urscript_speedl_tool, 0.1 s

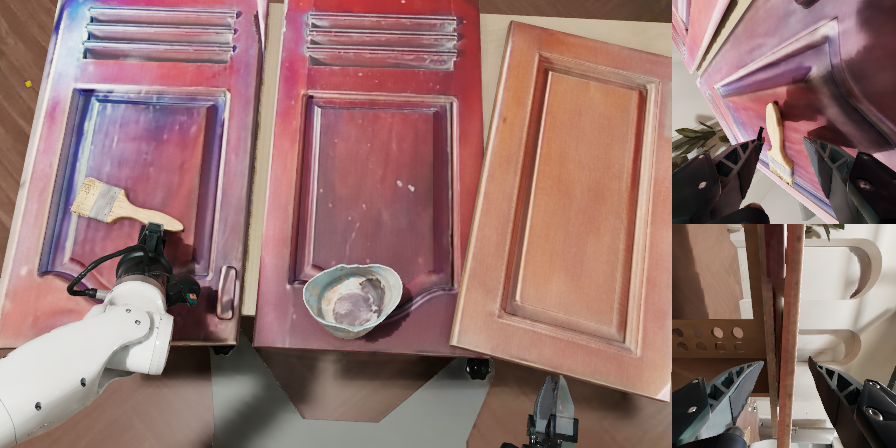R 341 980 37, 17 2 99, 1 -100 2, 56. L -295 944 262, -15 71 68, -29 63 -72, 46. Camera 1001, 0 96 29, 100 0 0

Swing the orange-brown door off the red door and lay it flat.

speedl(in_tool([0.003, 0.022, 0.107, -0.11, 0.02, -0.01]), a=5) # right
rq_move(112) # right
speedl(in_tool([0.046, -0.065, -0.026, -1.13, -0.46, 0.49]), a=5) # left
rq_move(106) # left
